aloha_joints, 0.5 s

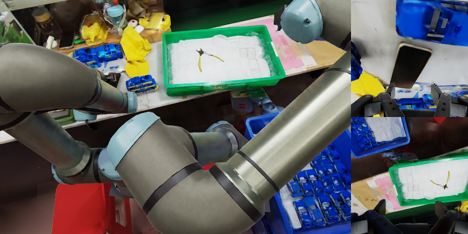R joints 44 -127 110 -95 -71 -41, 371 -286 428, 48 -1 -88, 2 100 -1, 88. L joints 97 -87 150 -189 -86 -5, 413 424 86, 57 15 -81, -24 97 1, 66. Camera -194 -17 873, 48 10 -87, 10 -99 -5
[1.696, -1.515, 2.620, -3.306, -1.506, -0.084, 0.75, 0.767, -2.221, 1.912, -1.651, -1.232, -0.711, 1.00]

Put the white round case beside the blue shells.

[1.656, -1.552, 2.631, -3.296, -1.443, -0.176, 0.69, 0.767, -2.221, 1.912, -1.651, -1.232, -0.711, 1.00]
